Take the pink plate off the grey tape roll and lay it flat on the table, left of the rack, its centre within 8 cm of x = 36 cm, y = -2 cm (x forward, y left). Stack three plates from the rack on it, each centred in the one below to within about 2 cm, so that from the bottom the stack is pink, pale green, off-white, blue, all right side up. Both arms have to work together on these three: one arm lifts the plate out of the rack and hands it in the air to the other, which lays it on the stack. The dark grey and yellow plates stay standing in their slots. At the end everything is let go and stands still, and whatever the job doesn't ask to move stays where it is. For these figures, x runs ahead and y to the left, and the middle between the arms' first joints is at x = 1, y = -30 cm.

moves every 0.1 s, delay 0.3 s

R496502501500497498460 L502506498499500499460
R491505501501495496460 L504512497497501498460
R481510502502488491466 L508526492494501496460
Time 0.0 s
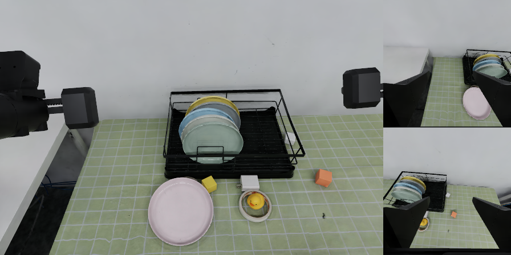C549 R577581337496568573600499506086 L432579327496563578600499506086

R472514504503482487487 L512536489492501494481
R464518505505478482505 L515549486489502492500
R460521506506476481500 L516554484487502491500
R458522506507475480500 L518558482486502491500
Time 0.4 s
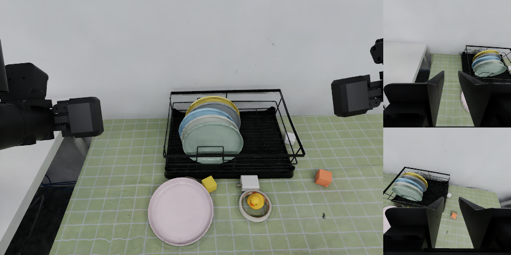C549 R572584338492567574598491518034 L434586325499567574600496505029

R458522506507476480500 L518557483486501491500
R458523506507477480500 L518557483486501491500
R459522507508477480500 L517557483486501492500
R459522507509478481500 L518557483486501492500
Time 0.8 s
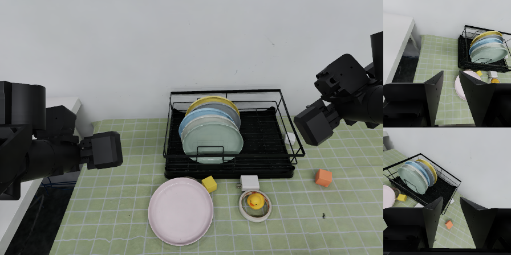C549 R556593340484564575581465547035 L440607318510579561599485504030

R458522506509479481500 L517557483485500492500
R458523506510480481500 L517555483485500493500
R458522506510480481500 L517555483485500494500
R458522506511481481500 L515546486488500495500
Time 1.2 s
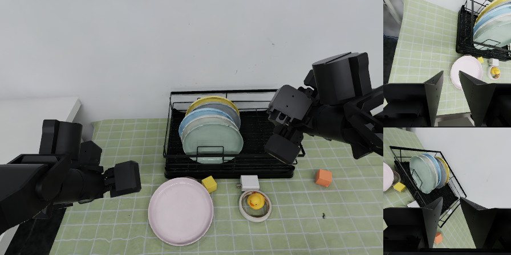C549 R539602342476561576550441563035 L448630311520588544596474507030

R458521507511482482500 L512538488490500496500
R460522507511484482500 L507524493494500497500
R460521506511484482500 L504515495496500498500
R466517505510487485500 L502506498
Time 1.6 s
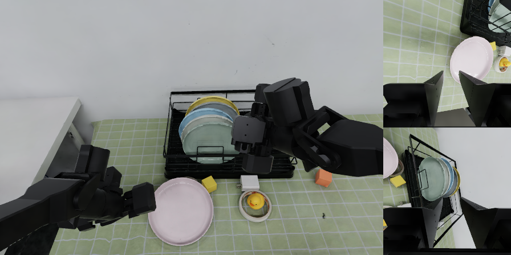C549 R522612344470557576514424563035 L454650305527592527594468513030

R472513504508490488500 L501503499
R482508504505494493500
R488505503503496495500
R495501502502498498500
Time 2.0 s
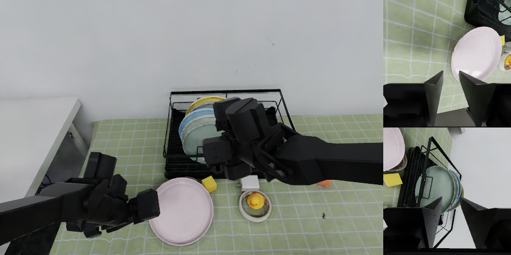C549 R507620346466554577483416551035 L455656303529593522593467515030

hold
hold
hold
hold
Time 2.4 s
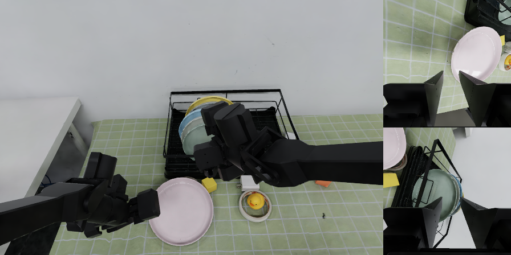C549 R503623347465553577476415547035 L456656303529593522593467515030

R499498503 L502504503
R497498505 L503508505
R496498511501501500500 L506515509
R494498515 L508521511501500499500
R493502518 L508521510
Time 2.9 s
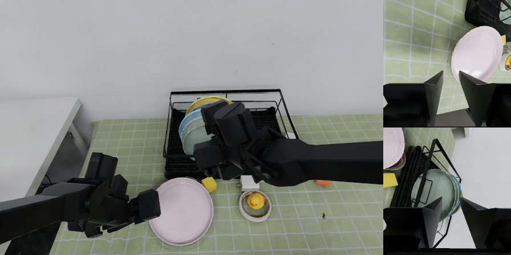C549 R503622348465553578476415547035 L456657304530593522593467515030

R493506519501500500500 L506518508
R493508516 L505511506
R494508513 L503507504
R496505508 L501503502
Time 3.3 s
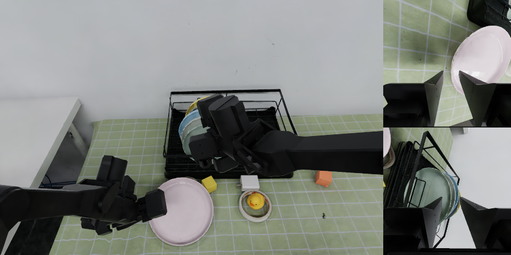C549 R501622354466552579477414546035 L459665308530592523593466515030

R498503505
R499501503
hold
hold
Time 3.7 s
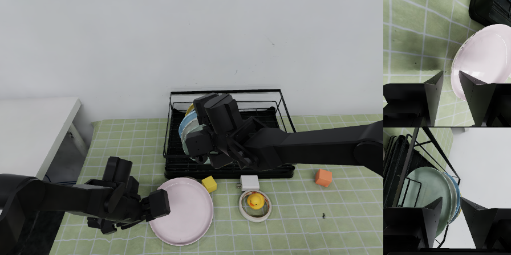C549 R499625358466551579477414546035 L460667309530592523593466515030

hold
hold
R500500500500500500464 L500500500500500500469
R500500500500500500464 L500499501500500500469
R500500500500500500480 L500500500500500500485
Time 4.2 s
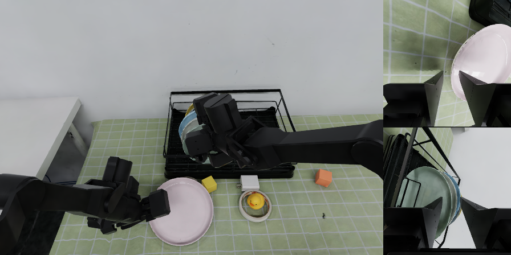C549 R499626359466551579477414546035 L460667309530592523593466515030

hold
hold
hold
hold
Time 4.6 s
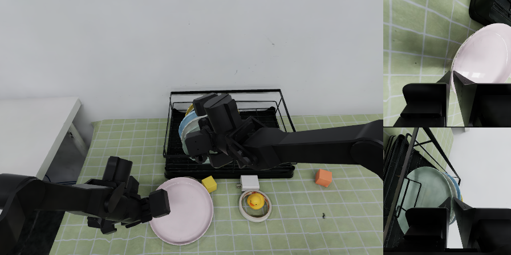C549 R499626359466552579476414546003 L460667309530593523593466515003

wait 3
R500492500502500500497 L500494499
R500484501504500499497 L500489499
R500467502507500499497 L489479498499495499497
R500453503509500500497 L478471496499491499497
R500443503507500501497 L459474495497482498497
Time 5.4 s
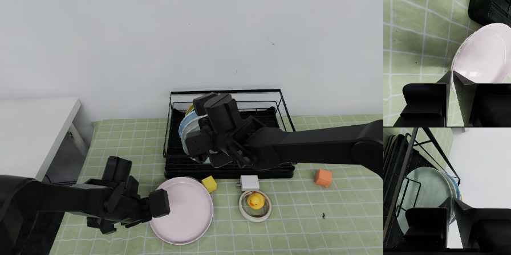C549 R499624359466551579476414545003 L460666309530593523593466515003

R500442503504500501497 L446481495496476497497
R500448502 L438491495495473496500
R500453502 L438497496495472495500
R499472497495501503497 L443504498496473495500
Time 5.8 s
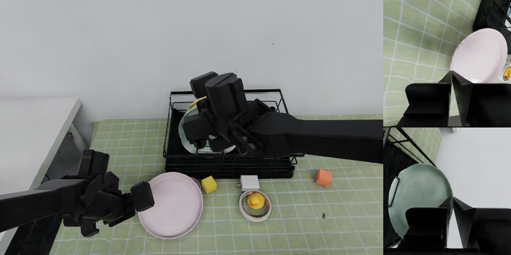C549 R498606360465543583476410536002 L448656307528593525588465532000

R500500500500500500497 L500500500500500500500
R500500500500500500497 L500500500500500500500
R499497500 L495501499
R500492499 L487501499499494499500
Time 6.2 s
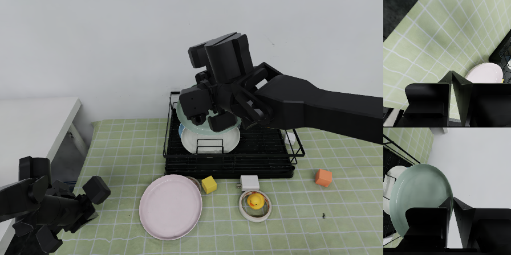C549 R498592361466544583477410538002 L427655306523593529571463560000

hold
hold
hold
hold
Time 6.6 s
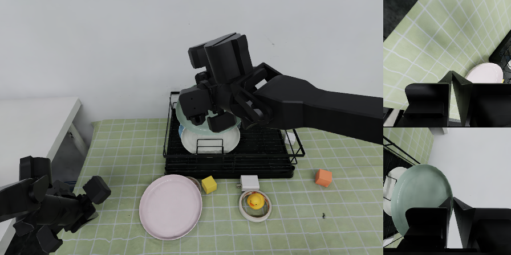C549 R498592361466544583477410538002 L427655306523593529571464561000

L503500503501504500530
L507500504501509501530
L513500510501518502523
L518500514501525503500
L521501516502530503500
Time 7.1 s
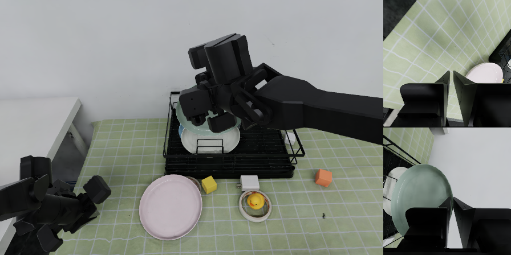C549 R498592361466544583477410538002 L427655307524593528572463559017

L522501516502531502500
L522500517503530502500
L522500517503530502500
L522501517503529502500
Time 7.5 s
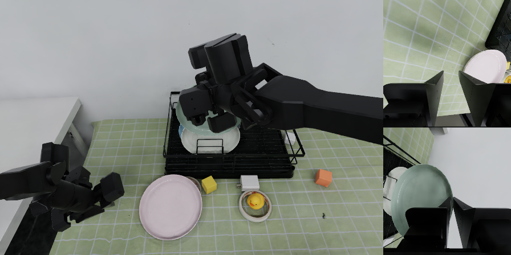C549 R498592361466544583477410538002 L434656312530593521589465529029

L521501517503529501500
L518501514503525500500
L516500512502521500500
L511500508501513500500
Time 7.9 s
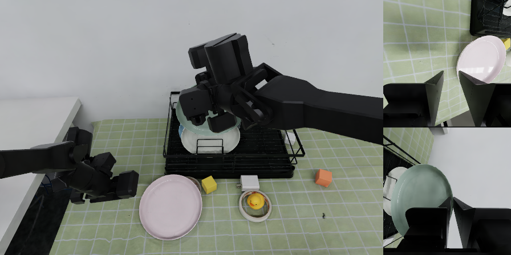C549 R498592361466544583477410538002 L443656319534593511594467490029

L507500505501508500500
L503501502501504500500
hold
hold
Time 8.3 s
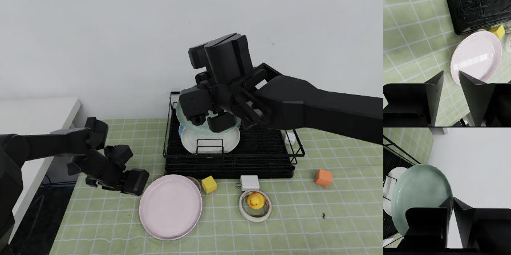C549 R498592361465544583477410538002 L448656323536593505588467466029

hold
L502505499
L504509500
L507517500
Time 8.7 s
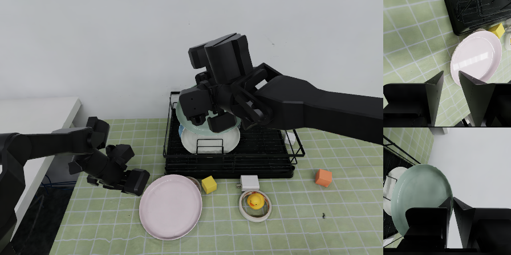C549 R498592361465544583477410538002 L449656323536593505587468463029

L510523501499500499500
L509523500
L508519500
L505512500
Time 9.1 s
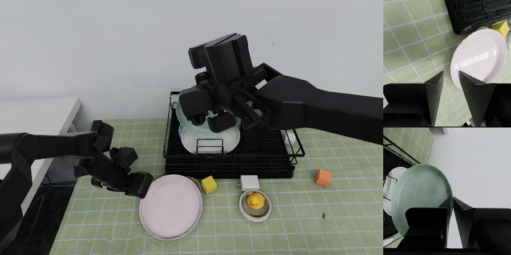C549 R498592361465544583477410538002 L451661323537593504587468463029

L503507500
L501503500
hold
hold
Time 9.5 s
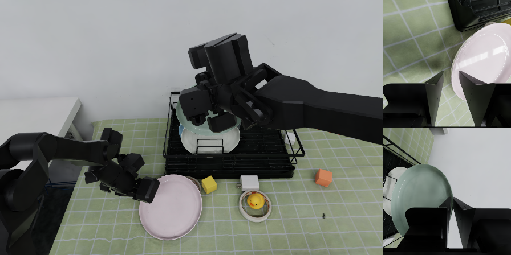C549 R498592361465544583477410538002 L454668324537593504587467463029

hold
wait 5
L500500500499500500470
L501500500499500500470
L500499500500500500485
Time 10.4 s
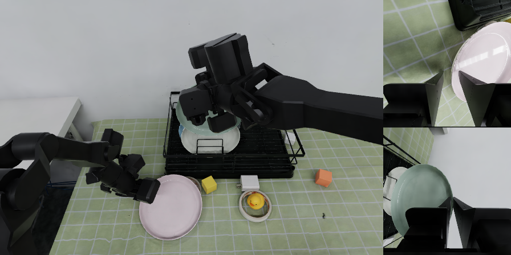C549 R498592361465544583477410538002 L454668324537593504587467463029

hold
hold
hold
hold
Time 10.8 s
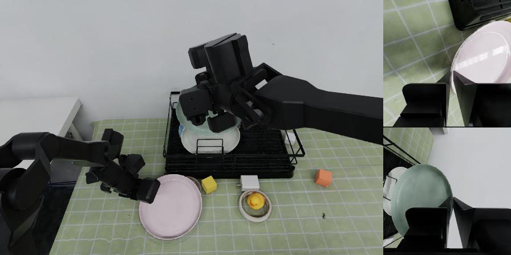C549 R498592361465544583477410538002 L454668323537593503587466463003

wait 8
L500498499
L500495497499500499497
L500488492497500498497
L500483488496501498497
L498480485495498498497
L495479483495496498497
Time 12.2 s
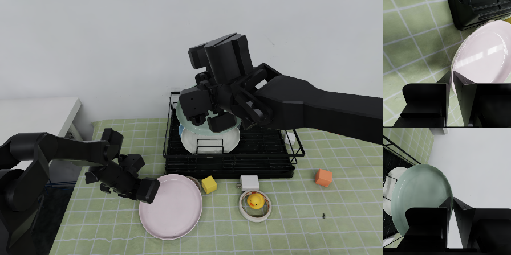C549 R498592361465544583477410538002 L454667323538593503587466464003

R500499501 L489485484496488499497
R500497500 L485491485496483501497
R500496500 L479496485497475501497
R500496500 L475497485498471501497
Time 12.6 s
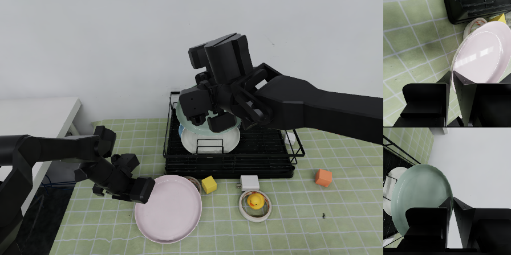C549 R498592361465544583477410538002 L452659317540592498587461470003

R499498498496501502497 L473498484498469501497
R499501495492501505497 L473498485498468500497
R498507491485503510497 L472499484498467500497
R496512487479505514497 L472498485498467499497
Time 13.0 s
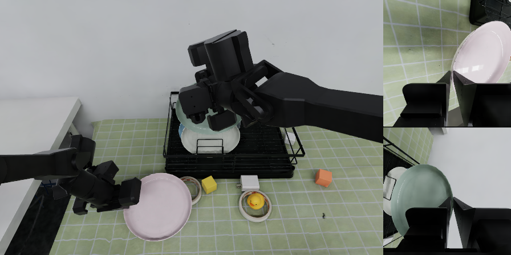C549 R498590361466544583477410538002 L444657311537592508593462503003

R496513485475507515497 L472500487499466499497
R496514485474509514497 L473502489499466499497
R496514485474511513497 L477508499500471498497
R496515485473512513497 L481512509500477498497
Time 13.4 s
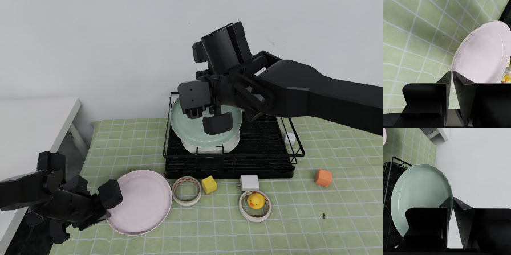C549 R497593357463556574493419558002 L433657305531593521581463545003

R496513486475512511497 L489514517500487499497
R496511487478511509497 L495514519500495500497
R498508492485509506497 L498510515
R498506494490506503497 L499506509
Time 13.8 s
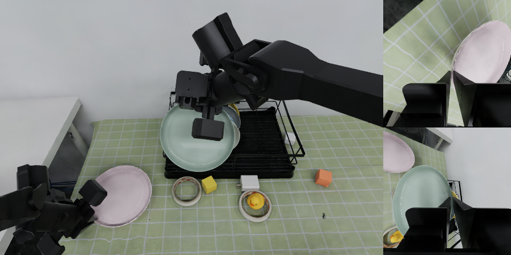C549 R495598350462573556517445582002 L424660306523593530558462572003

R499503497495502501497 L500503504
hold
hold
hold
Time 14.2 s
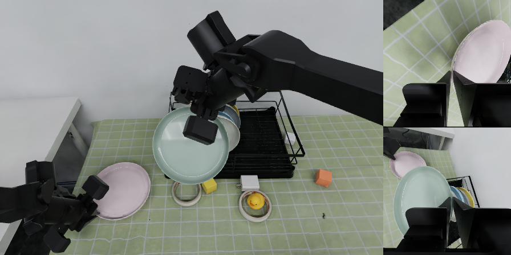C549 R494601347462580546530463588002 L423664310522593530557463573003

hold
L500502500500501499497
L500504500500503499497
L500503500500503500497
L500502501500503500497
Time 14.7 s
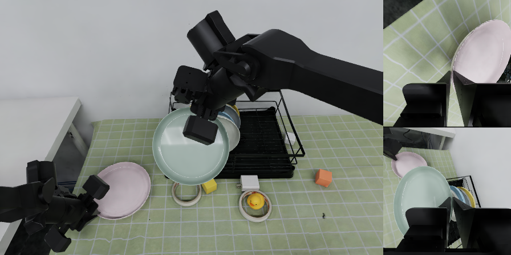C549 R494601347462581545530464588002 L424664311522593530557463573003

L500504501499504499497
L500505501499504500497
L500504501500504500497
L500504500
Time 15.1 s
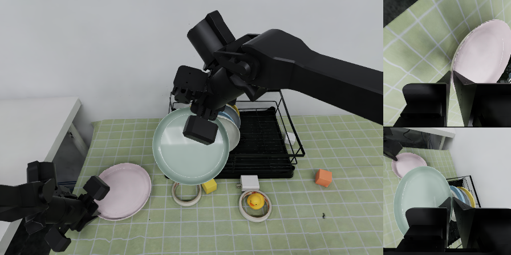C549 R494601347462581545530464588002 L423666311524593529559462571003

L500504500
L500504500
L500504500
L501504500
